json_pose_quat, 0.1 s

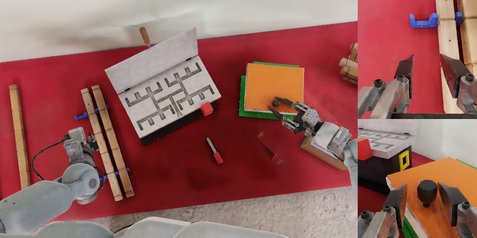R 474 -180 159, 45 86 -25, 89 -46 6, 39. L 292 413 72, 52 26 -81, 45 -89 1, 31. Camera 122 68 1431, 20 3 -98, 16 -99 0
{"right": {"position": [0.474, -0.180, 0.159], "rotation": [0.300, -0.665, -0.427, -0.534], "gripper": 0.039}, "left": {"position": [0.292, 0.413, 0.072], "rotation": [0.068, -0.926, -0.223, -0.297], "gripper": 0.031}}

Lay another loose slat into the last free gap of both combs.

{"right": {"position": [0.474, -0.180, 0.160], "gripper": 0.040}, "left": {"position": [0.279, 0.483, 0.074], "rotation": [0.068, -0.931, -0.205, -0.295], "gripper": 0.036}}
